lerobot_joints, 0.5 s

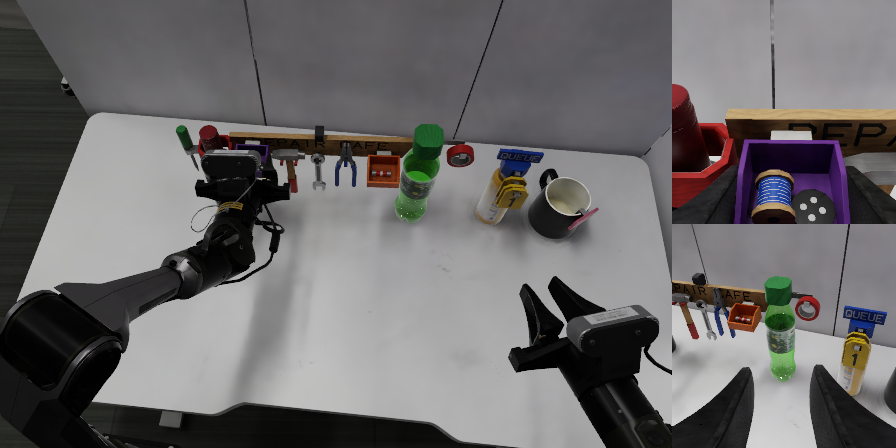R joints 21 37 -35 1 21 -1, 238 -221 347, 89 36 -28, 36 -93 -4, 29. L joints -28 102 -53 -54 -36 37, 469 190 203, 93 6 -35, 7 -100 0, 54. Camera -4 -7 938, 46 5 -89, 12 -99 0
{"right_j1.pos": 21.3, "right_j2.pos": 37.3, "right_j3.pos": -35.4, "right_j4.pos": 1.3, "right_j5.pos": 21.1, "right_j6.pos": -1.4, "right_grip.pos": 29, "left_j1.pos": -27.6, "left_j2.pos": 102.4, "left_j3.pos": -53.0, "left_j4.pos": -54.4, "left_j5.pos": -36.0, "left_j6.pos": 37.4, "left_grip.pos": 54}

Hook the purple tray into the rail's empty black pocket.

{"right_j1.pos": 21.3, "right_j2.pos": 37.3, "right_j3.pos": -35.4, "right_j4.pos": 1.3, "right_j5.pos": 21.1, "right_j6.pos": -1.4, "right_grip.pos": 28, "left_j1.pos": -27.6, "left_j2.pos": 103.6, "left_j3.pos": -52.4, "left_j4.pos": -52.1, "left_j5.pos": -37.4, "left_j6.pos": 34.6, "left_grip.pos": 43}
